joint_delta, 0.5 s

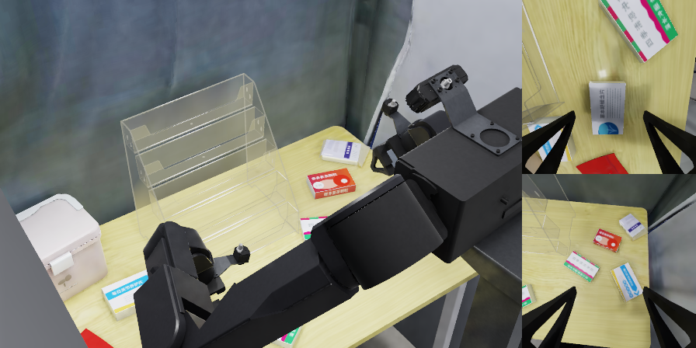R joints 3 17 1 -118 -14 -9 79, 369 -263 207, 57 0 -82, 0 -100 0, 99. L joints 34 -35 -46 74 12 -77 -43, 379 229 85, -5 -18 -98, -97 23 1, 99. Camera -417 740 1270, 58 -47 -67, -63 -78 0

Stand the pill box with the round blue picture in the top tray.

R500502501500500499500500 L500513484476424515569500
